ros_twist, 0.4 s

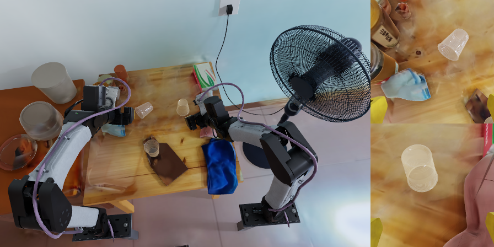R 412 -86 67, 68 37 -63, 46 -89 -2, 94. L 385 236 164, 60 -13 -79, -19 -98 2, 94. Camera -99 -6 903, 49 -2 -87, -7 -100 -2

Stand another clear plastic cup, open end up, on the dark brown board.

right_twist: {linear: {x: 0.017, y: 0.027, z: -0.022}, angular: {x: 0.01, y: -0.05, z: 0.05}}
right_gripper: {position: 0.094}
left_twist: {linear: {x: 0.013, y: 0.030, z: 0.009}, angular: {x: -0.01, y: -0.09, z: 0.06}}
left_gripper: {position: 0.094}
